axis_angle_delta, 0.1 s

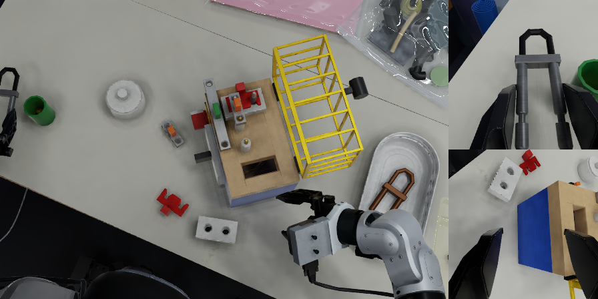R 239 -97 126, -5 75 -66, 73 47 49, 54. L 238 411 59, 86 25 -46, 28 -96 0, 40. Camera 101 -53 940, 24 9 -97, 37 -93 0

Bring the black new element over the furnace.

right position: -0.7 3.1 1.3; rotation: 0.68 0.68 -0.28 9.0; gripper: 5.5
left position: -0.1 -1.8 2.0; rotation: 0.17 -0.27 -0.95 8.4; gripper: 0.0
